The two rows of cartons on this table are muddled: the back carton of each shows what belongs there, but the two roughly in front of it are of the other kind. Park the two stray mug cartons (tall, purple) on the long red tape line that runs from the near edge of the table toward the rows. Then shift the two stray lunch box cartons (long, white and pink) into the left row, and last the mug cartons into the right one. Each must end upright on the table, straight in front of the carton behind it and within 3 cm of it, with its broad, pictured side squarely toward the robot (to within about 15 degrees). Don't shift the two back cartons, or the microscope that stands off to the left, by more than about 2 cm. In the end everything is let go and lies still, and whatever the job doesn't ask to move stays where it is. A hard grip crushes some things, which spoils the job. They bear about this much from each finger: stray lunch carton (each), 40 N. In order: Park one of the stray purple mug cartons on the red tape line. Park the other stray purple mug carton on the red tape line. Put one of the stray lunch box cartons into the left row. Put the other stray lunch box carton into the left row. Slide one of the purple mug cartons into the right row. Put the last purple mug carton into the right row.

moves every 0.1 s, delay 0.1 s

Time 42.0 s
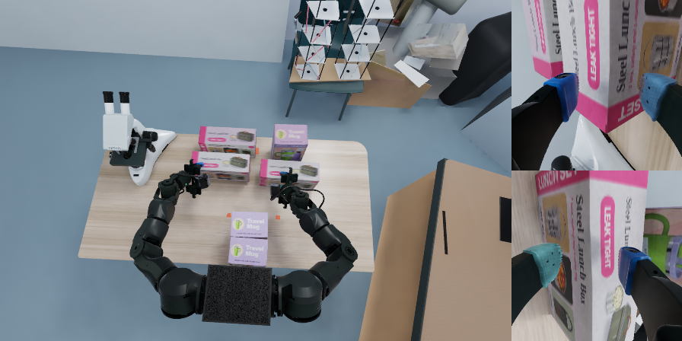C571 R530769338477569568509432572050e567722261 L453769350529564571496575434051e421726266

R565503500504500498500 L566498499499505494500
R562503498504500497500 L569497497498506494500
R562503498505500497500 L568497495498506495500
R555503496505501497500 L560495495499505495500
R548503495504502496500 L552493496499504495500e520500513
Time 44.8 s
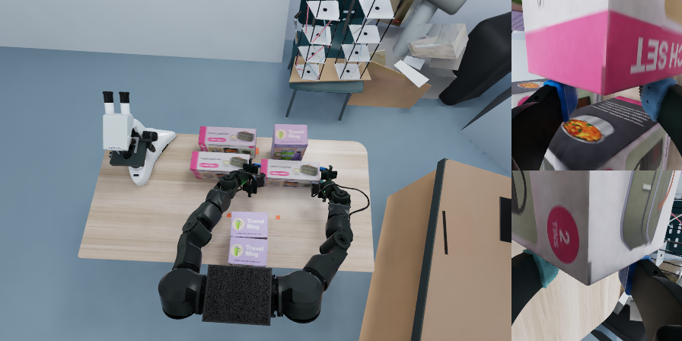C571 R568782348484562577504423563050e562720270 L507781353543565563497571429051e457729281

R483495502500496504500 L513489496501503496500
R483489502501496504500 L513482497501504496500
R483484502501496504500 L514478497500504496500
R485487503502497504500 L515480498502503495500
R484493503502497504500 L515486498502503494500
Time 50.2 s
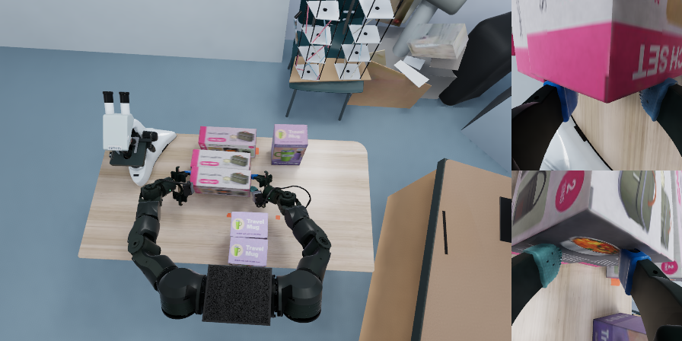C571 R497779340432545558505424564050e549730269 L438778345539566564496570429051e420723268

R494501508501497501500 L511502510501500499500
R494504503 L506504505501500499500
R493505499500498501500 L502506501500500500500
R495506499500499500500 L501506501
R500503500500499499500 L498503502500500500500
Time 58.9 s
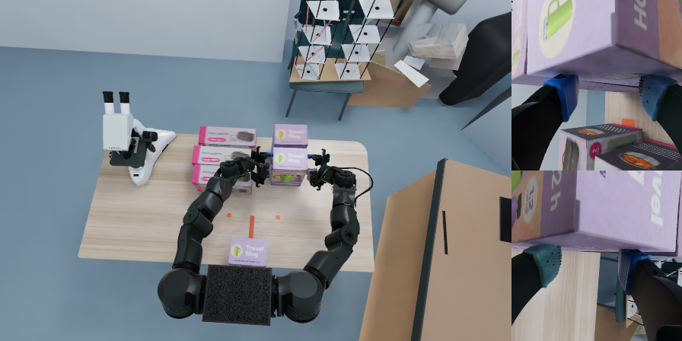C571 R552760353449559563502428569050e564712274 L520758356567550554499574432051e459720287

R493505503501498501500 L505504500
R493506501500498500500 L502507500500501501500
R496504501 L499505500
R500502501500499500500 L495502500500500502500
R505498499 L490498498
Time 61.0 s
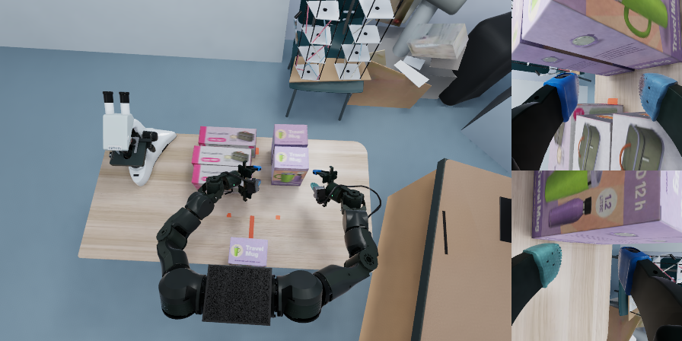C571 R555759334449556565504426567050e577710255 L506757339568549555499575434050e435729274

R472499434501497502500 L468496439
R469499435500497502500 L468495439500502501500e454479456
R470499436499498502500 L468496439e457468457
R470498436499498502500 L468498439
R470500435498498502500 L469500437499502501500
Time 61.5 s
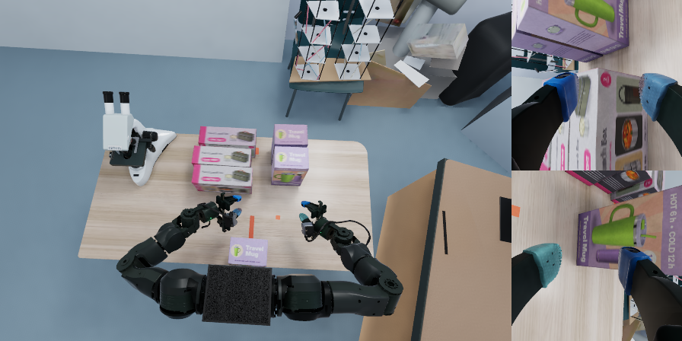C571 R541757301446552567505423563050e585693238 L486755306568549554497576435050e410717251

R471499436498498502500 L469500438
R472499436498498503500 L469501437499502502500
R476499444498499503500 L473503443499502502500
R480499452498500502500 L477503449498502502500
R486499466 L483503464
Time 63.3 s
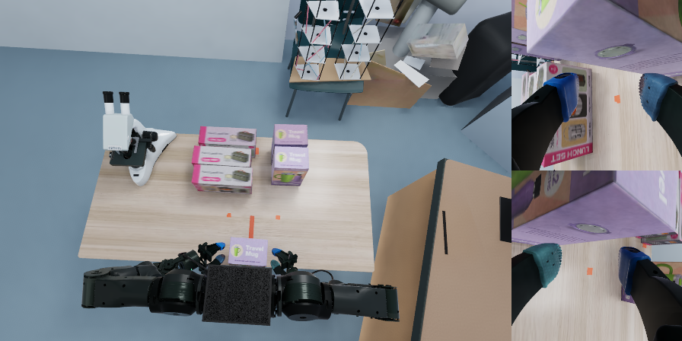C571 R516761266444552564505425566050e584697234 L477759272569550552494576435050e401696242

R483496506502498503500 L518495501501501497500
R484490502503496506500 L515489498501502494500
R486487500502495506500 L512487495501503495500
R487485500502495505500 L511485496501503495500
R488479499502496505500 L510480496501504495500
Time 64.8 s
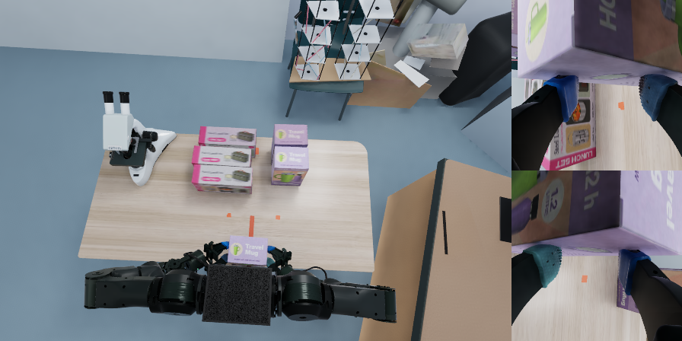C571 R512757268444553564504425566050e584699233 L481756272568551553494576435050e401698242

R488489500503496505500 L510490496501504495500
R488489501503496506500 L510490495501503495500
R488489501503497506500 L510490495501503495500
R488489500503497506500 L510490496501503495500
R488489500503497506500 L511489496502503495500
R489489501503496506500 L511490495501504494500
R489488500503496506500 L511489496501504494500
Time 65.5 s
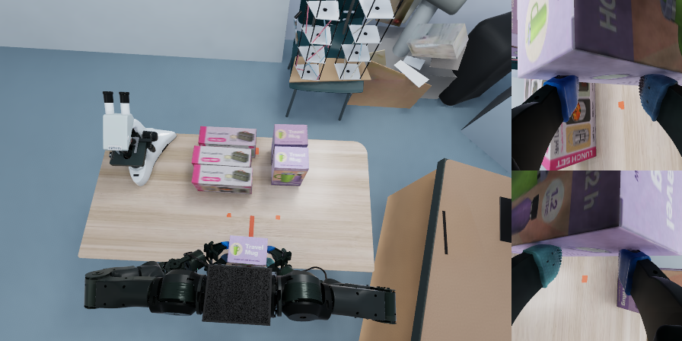C571 R512758268444553564504425566050e584699232 L481756272567552553493576435050e401698242

R489489500503497505500 L511489496501503494500
R489489500503497505500 L510490495501503495500
R488488501503497506500 L510490495501503495500
R488489501503497506500 L510490496501503495500
R488489500503497506500 L510489496501503495500
R492489506502497505500 L514490502501503495500
R497489512502496505500 L517490507501503495500
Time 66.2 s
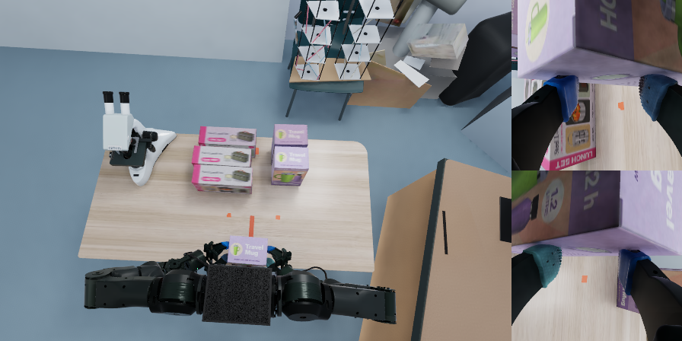C571 R512758268444553564504425566050e584699233 L481756272568552552493575434050e401699242

R503488522504496505500 L525489518502502494500
R508488530504496505500 L530489526502501494500
R514488541505495504500 L536488535502501494500
R517489547505495504500 L539487540502501495500
R519488550506495504500 L540487543502501494500
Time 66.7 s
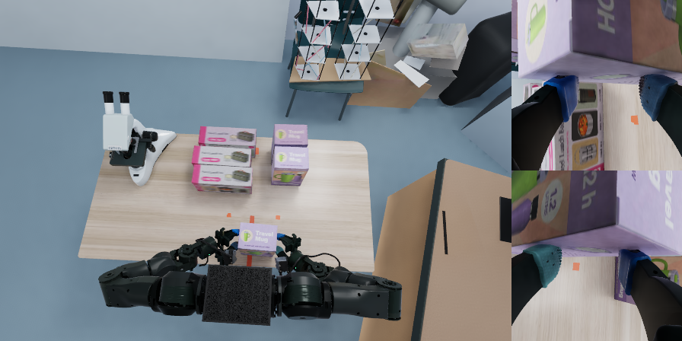C571 R522758281444555562505427568050e585693236 L491757285566553553493575434050e406715243

R519489549505495503500 L540487543502501494500
R518490550504495503500 L540488544501501495500
R517491550504496504500 L539489544501501495500
R517491550504496504500 L539489544501501495500
R517491550503496504500 L539489543501501495500
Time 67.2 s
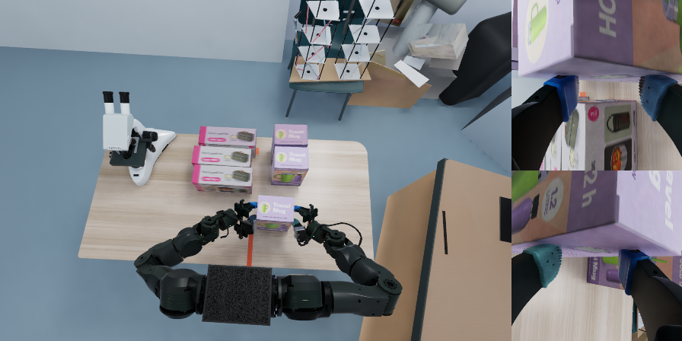C571 R539758307442554561503426567050e584698239 L507757312564553556495575434050e424733258

R514491546503497504500 L536489537501501495500
R511491540503497504500 L533489531501502495500
R505492530502497504500 L528490522501503496500
R502492523502497504500 L524489516501503496500
R497495515502497505500 L519493508501503496500
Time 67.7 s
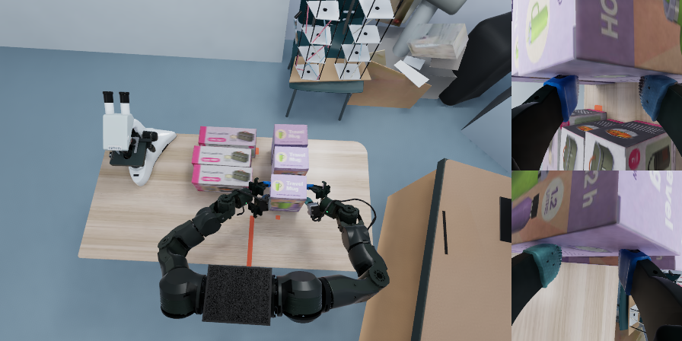C571 R549758324442553562501425566050e581708246 L517757328563552558497576435050e438735270

R494499509501497505500 L516496503501503496500
R493503505501498503500 L511501500500503497500
R494504503 L508503499501502497500e501497504
R496503503502499502500 L506502499501501498500
R497502502 L504501499
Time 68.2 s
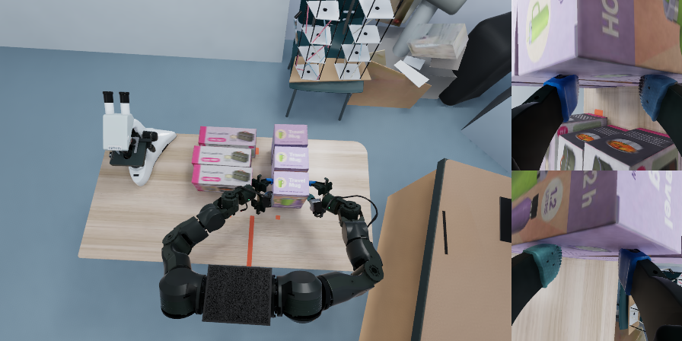C571 R551761327443553562501425566050e579711249 L519760330563552558498576435050e440734272

R499501501500499501500 L499502500500501500500
R503501501500500500500 L495501500500500501500
R509498499 L490498498
R512495497 L485496497
R509496498 L490497497
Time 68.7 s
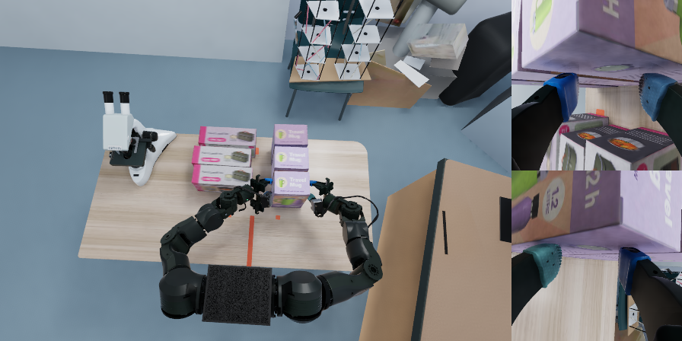C571 R552761327441552562502424565050e579712249 L517759330564550558498577436050e439734272

R506497500 L498498498
R501498501 L502499498
R501498501 L501499499
R501498501
R501498501
hold
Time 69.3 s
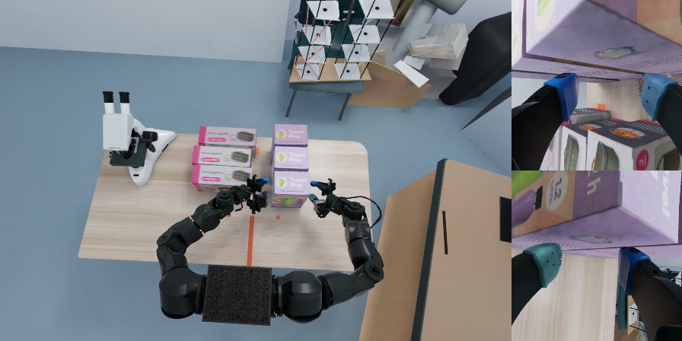C571 R554761326442552562502424565050e579711249 L515759330563551559498577436050e436733271

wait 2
R507495495 L495495495
R513491490 L489491490
R520485484 L481488484
R519484478 L477485480
R515487482 L482487483
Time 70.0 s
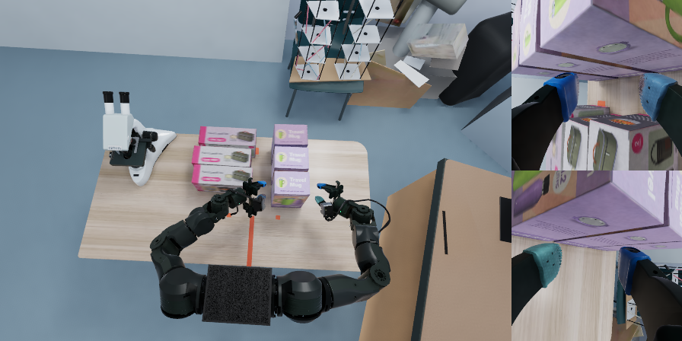C571 R560756322442551563502423564050e581706246 L511754325565550558498576436050e431732268

R509491487 L488490488
R502495494 L494496494
R499500497 L497499499
L498501501
L498501500
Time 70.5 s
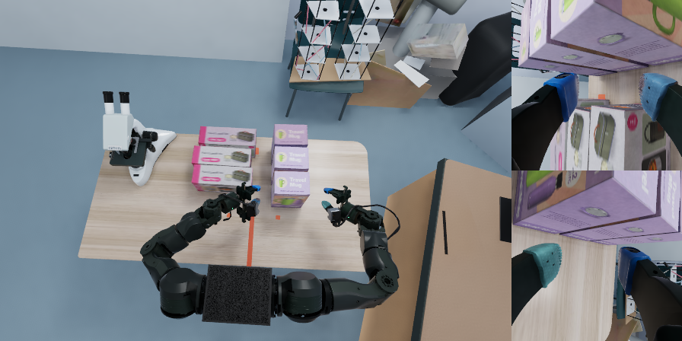C571 R564753318442552563502424565050e584701242 L506750321565550558498577436050e425731265

L499501500
hold
hold
hold
hold
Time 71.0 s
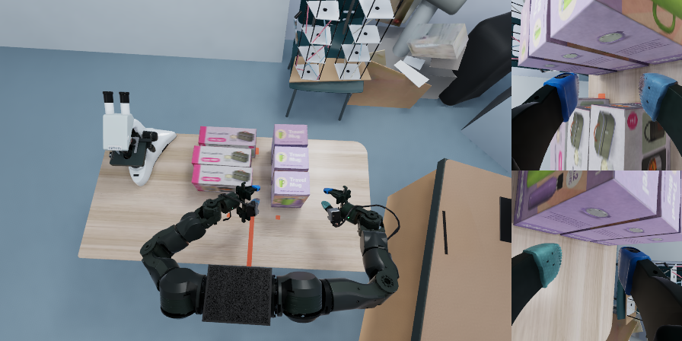C571 R564753317442552563502424565050e584701242 L506751321565550558498577436050e425731265

hold
hold
hold
hold
hold
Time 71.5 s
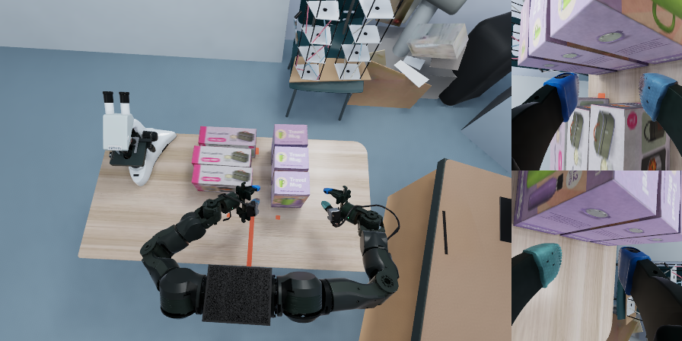C571 R563753317442552563502424565050e584701242 L506751321565550558498577436050e425731265

done
